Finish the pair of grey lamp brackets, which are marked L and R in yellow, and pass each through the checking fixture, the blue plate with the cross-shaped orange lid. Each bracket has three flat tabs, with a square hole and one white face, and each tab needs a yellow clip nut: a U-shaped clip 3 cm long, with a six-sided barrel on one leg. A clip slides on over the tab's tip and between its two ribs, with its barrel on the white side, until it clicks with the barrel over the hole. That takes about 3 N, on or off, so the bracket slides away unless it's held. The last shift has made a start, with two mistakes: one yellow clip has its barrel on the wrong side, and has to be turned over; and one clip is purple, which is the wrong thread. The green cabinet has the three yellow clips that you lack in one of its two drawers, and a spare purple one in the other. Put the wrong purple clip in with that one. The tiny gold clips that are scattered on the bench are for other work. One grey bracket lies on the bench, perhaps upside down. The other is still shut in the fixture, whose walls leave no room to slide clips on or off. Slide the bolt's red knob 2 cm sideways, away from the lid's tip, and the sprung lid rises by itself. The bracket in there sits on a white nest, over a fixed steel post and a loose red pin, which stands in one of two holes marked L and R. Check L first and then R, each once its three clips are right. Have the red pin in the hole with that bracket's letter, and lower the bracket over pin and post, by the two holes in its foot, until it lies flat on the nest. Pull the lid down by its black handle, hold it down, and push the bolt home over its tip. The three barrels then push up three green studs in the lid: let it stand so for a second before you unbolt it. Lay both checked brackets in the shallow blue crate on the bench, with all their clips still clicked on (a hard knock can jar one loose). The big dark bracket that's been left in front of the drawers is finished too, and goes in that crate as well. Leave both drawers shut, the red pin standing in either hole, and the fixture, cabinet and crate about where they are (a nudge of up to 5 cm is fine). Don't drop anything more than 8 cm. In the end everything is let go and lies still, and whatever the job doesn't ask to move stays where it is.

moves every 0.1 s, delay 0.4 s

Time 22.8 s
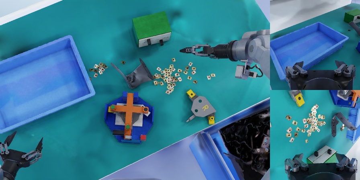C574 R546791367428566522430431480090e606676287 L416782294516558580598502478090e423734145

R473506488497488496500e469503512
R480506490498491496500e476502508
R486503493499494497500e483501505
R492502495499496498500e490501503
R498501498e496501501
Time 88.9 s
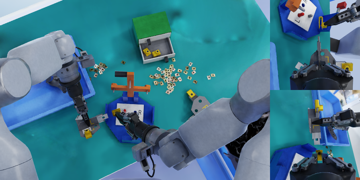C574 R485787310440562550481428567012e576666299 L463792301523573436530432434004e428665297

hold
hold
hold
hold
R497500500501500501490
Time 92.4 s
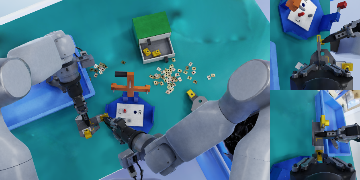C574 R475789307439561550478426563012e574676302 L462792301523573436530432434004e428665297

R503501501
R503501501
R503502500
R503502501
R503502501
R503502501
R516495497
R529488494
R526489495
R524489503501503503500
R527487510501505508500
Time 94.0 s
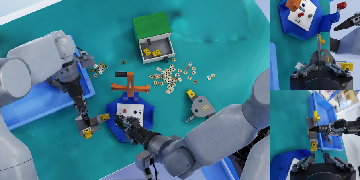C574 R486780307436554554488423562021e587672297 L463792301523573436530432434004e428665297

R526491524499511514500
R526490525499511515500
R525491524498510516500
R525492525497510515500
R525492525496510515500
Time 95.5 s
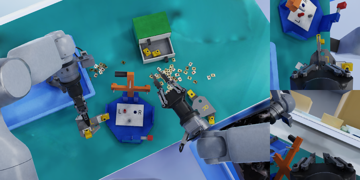C574 R518761342447507584577462552021e620689277 L463792301523573436530432434004e428665297

R514504524488506513500
R513506524487505511500e511508486
R511507523486505510500e512510485
R513510522485506509500
R507513519485506506500
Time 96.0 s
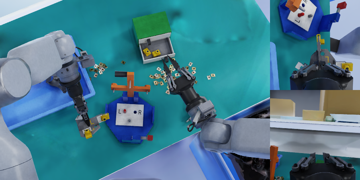C574 R527762353454510588588495546021e625692271 L463792301523573436530432434004e428665297

R506515519484506504500
R500517516483506503500e496500505
R501517516484506501500e493499509
R498520513484506499500
R498522512484507497500
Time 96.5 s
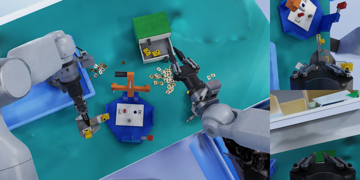C574 R532768364461528588592521534021e627693268 L463792301523573436530432434004e428665297

R495522511484507495500
R495523510485507493500
R493523509486507491500
R493524507486507490500
R492522505488506490500
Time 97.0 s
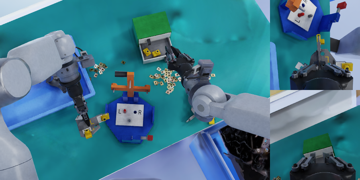C574 R531781370473557577595529512021e620692277 L463792301523573436530432434004e428665297

R493518504491504490500
R495516503493503491500
R499510502496502495500
R500508501497502496500
R500510500496502496500
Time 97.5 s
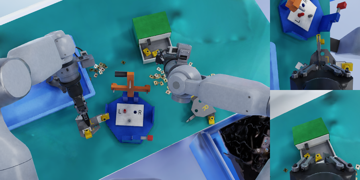C574 R527792372490576564599515497021e607691289 L463792301523573436530432434004e428665297

R496509500496501496500
R500508501497501496500
R500507500497501497500
R500507500497501497500
R500506501498501497500
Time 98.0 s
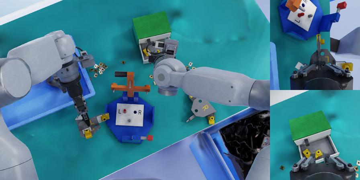C574 R525797373499582558600506493021e598692295 L463792301523573436530432434004e428665297

R499506500498501497500
R501505499498501498500
R501502500
R503501501
R502501500
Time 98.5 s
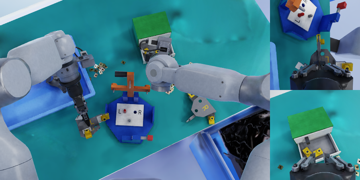C574 R523800373504584554600500492021e593693298 L463792301523573436530432434004e428665297

R502501500
R502501499
R502501499
R502501500
R502501500
R502501499
R502501499
R502501500
R502501500
R502501499
R502501499
R502501500
R502501500
R502501499
R502501499
R502501500
R502501500
R502501499
R502501499
R502501500
R502501500
R502501499
R502510504 L502500502504505496497
R503519510499500499500 L504500503509511492497
R504521511 L507498503510513490497
R505518511 L508497502510513490497
R504511506 L507498502510513490497e484495492
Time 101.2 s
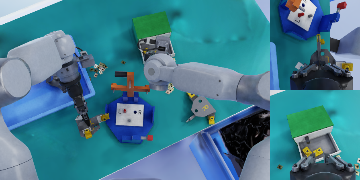C574 R523802373505585553600499491021e590694299 L462792301523574436527433431004e428664296

R504505502 L507498501510514490497e484496492
R503502500500500499478e496493502 L509498502509514490497
R503502500500500499478e495493502 L509497502509514491497
R502500501500500499487 L507498503510514492497
R502500501500500500488 L506498502510514492497
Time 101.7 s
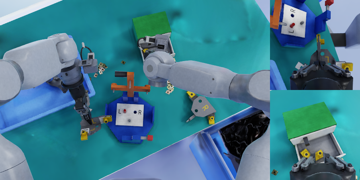C574 R523808377506585552600499491021e587697300 L465792303522580444500443418004e424661294

R501500500500500500488 L507498502510515492497
L507498502510515492497
R502500500 L508497502509515493497
R502500500 L507498501509515493497
R502490500 L507498502509515493497
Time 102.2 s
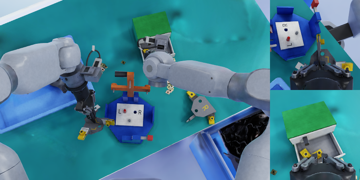C574 R524809377506585552600498491012e586696300 L468792304521586453469460414004e420658291

R502481500 L507498501509515494497
R501469500 L507498503510516495497
R499464498500498500490 L508498502509516495497
R497475498 L506498500505509496497e494499497
R496479491498494499490 L505498500504507497497e494500497
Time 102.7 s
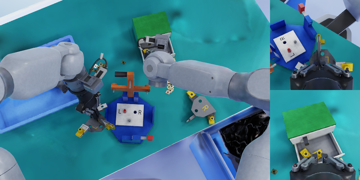C574 R524805377507585552600498491012e587694300 L471792306520591463439482423004e419654288

R495477481496490497490 L504499502506510497497
R495470482497489497490e516486492 L506498501506511497497
R493472478496487498490e517488491 L506498501506511497497
R492473477496486498490 L506498502507513497497
R492477482498489499490 L505498501506511497497
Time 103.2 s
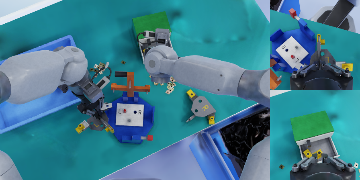C574 R523794374504586550600496498012e591686298 L473792307519593470425494434004e417652287

R492479480497488499490 L506498501506511497497
R492479475496485498490 L506499501507513497497
R494482483498489499490 L506498500505510498497
R493483481498488499490 L505498500505511498497
R492482474497484498490 L506498503508515498497
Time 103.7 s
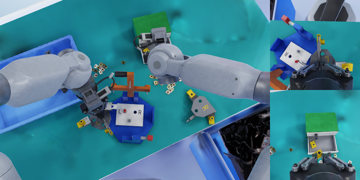C574 R519781362497590543597492523012e597677293 L475792308518596477411506454004e417650286

R494486483498489499490 L505498501505510498497
R493489483498489500490e499477493 L506498500504510498497
R492488475497484499490e499471490 L505499503507514499497
R493486471498481498490 L508498501509517499497
R492490469498481499490 L508498501509517499497
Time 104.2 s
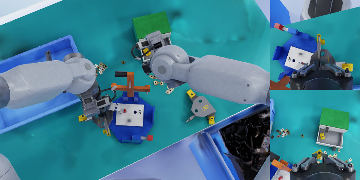C574 R515773352490592538589491544012e601671289 L477792309517597484404512474004e417649285

R492494469498481500490e498474489 L508498501508517499497
R492495469498481500490e491465488 L507498502508517499497
R495499470499482499490 L508498502508518500497
R494502470499482500490 L508499501508518501497
R492506467498481501490e497487494 L508499501507517501497
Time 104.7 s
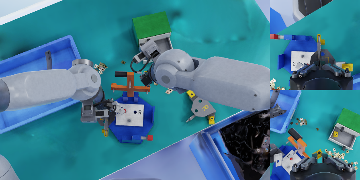C574 R510767339481594529572493569012e602662285 L479791310515599493401515503004e417648284

R492507468499481501490e493484495 L508498501507517501497
R493510469500481501490 L505498501505510500497
R493513468500481502490 L503499499501503500497
R493517469499483502490e488491501
R494518472499485502490e481485502
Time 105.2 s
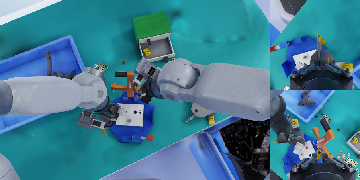C574 R505768323471594519544496590012e600653281 L482791312513599503407511536004e418648284

R498514480500488501490
R499513485500492501490
R498512487500493501490e488495504
R498511488500494501490e486493503
R500508492500495500490
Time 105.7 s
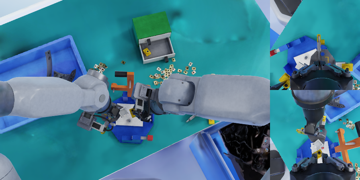C574 R500774309463592509514496599012e595649282 L483791312513599504410510542004e419647284

R500506493500496500490
R499505494
R499505494500498500490
R499505495500497501490
R499506495500497501490
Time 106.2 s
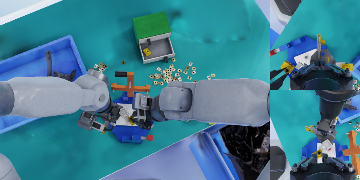C574 R499779304460592506503495600012e591648284 L483791312513599504410510542004e419647284

R500505495e496500502
R500503496
R501501499
R500500500
hold
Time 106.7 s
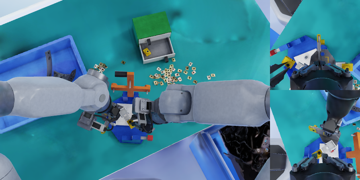C574 R498781302459591504499495600012e591649285 L483791312513599504410510542004e419647284

R498502502
R497504503499500501490
R498503503
hold
R498501504
R495501507
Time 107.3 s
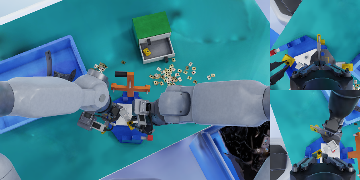C574 R498782301459591504498495600012e590648285 L483791312513599504410510542004e419647284

R493501510
R493500510
R494500509
R495500508
R495500507
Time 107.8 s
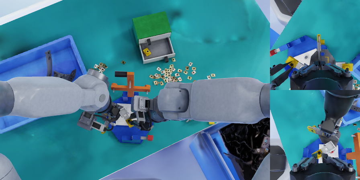C574 R497783304459591503499496600012e588650286 L483791312513599504410510542004e419647284

R497500504
R498500503
R497500504
R496500506
R496500506
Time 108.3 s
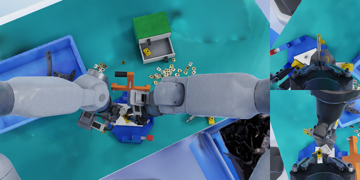C574 R494782307458591503498496600012e586650288 L483791312513599504410510541004e419647284

R498500503
R498500502
R499500502
R499500502
hold
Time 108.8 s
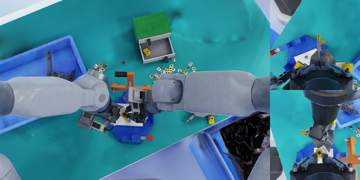C574 R493783309459591503498496600012e585651289 L483791312513599504410510542004e419647284

hold
hold
hold
R499500501501500500514
R499500501501500500510
R499500501500500500508
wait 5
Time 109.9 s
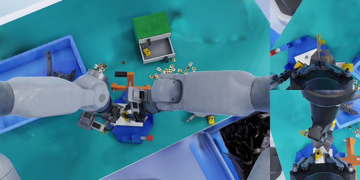C574 R493783310459591503499496600021e585650288 L483791312513599504410511542004e419647284

hold
R508488494
R516477489
R515479492
R521484498504498499508
R529484503507495498508
R528484504507496498506
R528486507508494498500
R531487509510492497500
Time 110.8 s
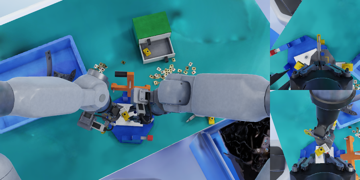C574 R498776307459591504498495600022e591646282 L483791312513599504410510542004e419647284

R529488510509493497500
R529489508510490497500 L511499502499493502497
R532490510512487496500 L521498503497487504497
R531493508511486495500 L529497506497486504497
R528494507510486494500 L527498508497486504497
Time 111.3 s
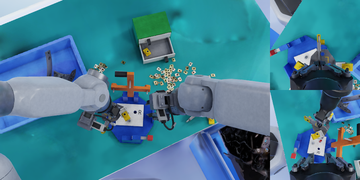C574 R512768310462592513485480597029e599639270 L483791312513599504410510542004e420647285

R525497506510486494500 L527498508498486504497e519514515
R522499505509485495500 L527499508498485505497e514520516
R518502502508484495500 L522509504498490503497
R516504501508484495500 L515518505500495501497
R511507499507483495500 L504527502e496532514
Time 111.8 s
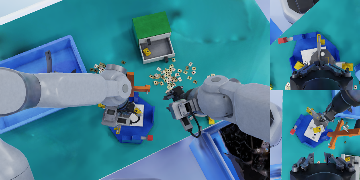C574 R527764315467592522459465584029e604634260 L493790313505600501402505519004e432648289

R508509498507483495500 L500531500e489538514
R505511496506483495500 L501520498
R503514493505483495500 L501506499
R500516493504482496500 L501499502e488512501
R498518491503482496500 Le486515502
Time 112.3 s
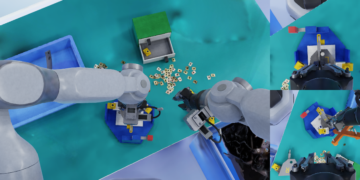C574 R535766316469591526432459561029e604632257 L500797315500600500400500506004e436658296

R496519491503483496500 L502501499
R493518491503485497500
R494515492501488498500
R494511493501491499500 Le490513501
R494509495501493500500 Le488515501
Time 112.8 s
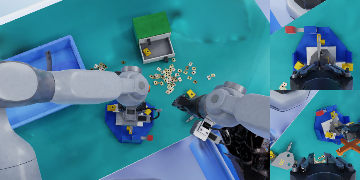C574 R535773313468592524413462532029e601633261 L500800314500600499400500506004e432667298

R494508495500494500500 L502501499
R495506496500495499500
R496505498501496500500
R496504498501496500500 Le494509500
R497505496500496500500 Le492510500
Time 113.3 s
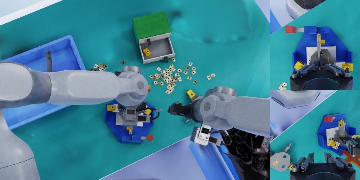C574 R532780310467592521408464514029e597635268 L500800314501600500400501505004e429670298

R497505497500496500500
R497504498
R498501499
hold
hold
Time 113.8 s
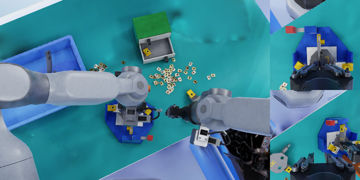C574 R531782309467592519407465507029e595636271 L500801314501600500400501506004e427673299

hold
L500503500498500500497
L500506500497500499497
L500508501
L500509500
L499509499e497513502
L499509498e496514501
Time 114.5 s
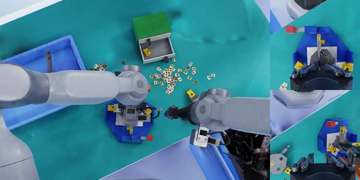C574 R530783309466592519407465506029e595637272 L500801314501600498400501506004e427674299

L501508498
L501507500
L500506500
L500506499
L500507499
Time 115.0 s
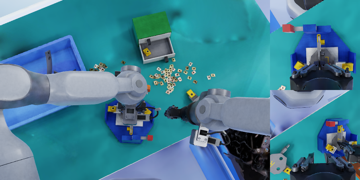C574 R530783309466592519407465506029e595636272 L500805314501600497400502506004e426678299

L500506499e497512501
L499504500e496510500
L500502499
L500502499
L500502499
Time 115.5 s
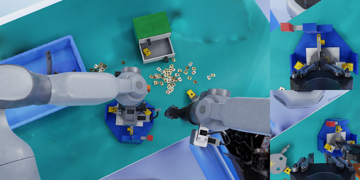C574 R530783309466592519407465506029e595636272 L500808315501600497400502506004e426681300

L500502499
L500502499
L500502499
L500502499
L500502499500500500514
L500502499500500500513
L500502499500500500511
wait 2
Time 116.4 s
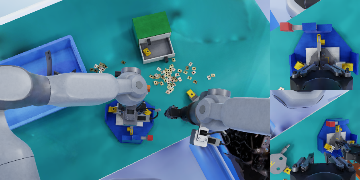C574 R530783309466592519407465506029e595636272 L500808315501600497400502506004e425683300

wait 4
L500485500
L500470501
L501471503
L502471504500498497524
L501467502498495495524
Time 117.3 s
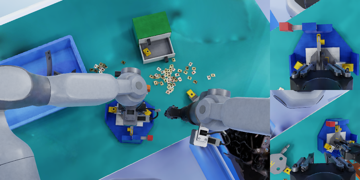C574 R530783309466592519407465506029e595636272 L500808314501600497400501505016e424681299

L502464506499495495517
R493500491500500495500 L503464506499494494500
R486501482500500490500 L504463505498492492500
R481500476500498489500 L502462507498491492500
R481500474500498489500 L501462507497490492500
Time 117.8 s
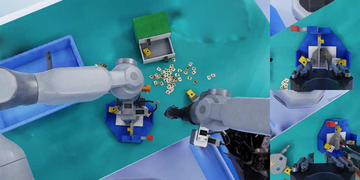C574 R530783309466592519407465506029e593636272 L500794315505600495400505500037e419675296

R480501472500499488500 L501461507497489491500
R483501477499499490500e478506514 L500470508498491493500
R482500477499498490500e480512517 L500472508497491493500
R478500474499500488500 L500468507495488492500
R480500479500499491500 L498474510498490494500
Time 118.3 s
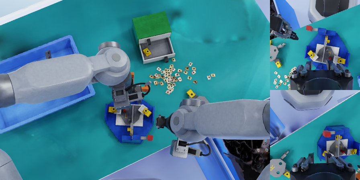C574 R523783300483597519402481507029e579633276 L501776317520598491403518483039e409670290

R490500493500499497500e502516514 L498475510497490494500
Re522520514 L499472508494487492500
R498501499 L495469514494485492500
L495472512493485492500
Re514513507 L494476512492484492500
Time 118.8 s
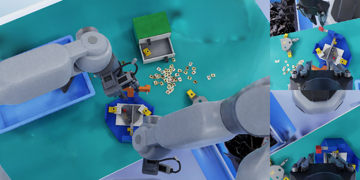C574 R515783290500598518400499505029e564635283 L501763320533594489410527465039e400668284

Re518516509 L493479512492484493500
L493482512492485494500e491499490
L493485512492485494500
L490490513491484495500
Re512513506 L488494512491484495500
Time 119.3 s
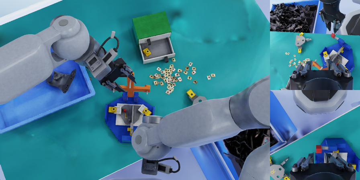C574 R515783289500599517400499505029e572642287 L498750325549586487430530436039e393669278

Re515515506 L488499511490485495500
L488502511490485495500
L487506512490484496500
L487508512490484496500
Re508509503 L486514511490485496500
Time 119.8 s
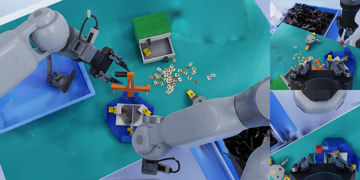C574 R515783290501598517400500505029e575645289 L495745330560579488451524417039e388670274

Re510511504 L486517510491486497500
L489513507493490498500
L492510505496493499500
L494509505497494499500
L494510503497495499500
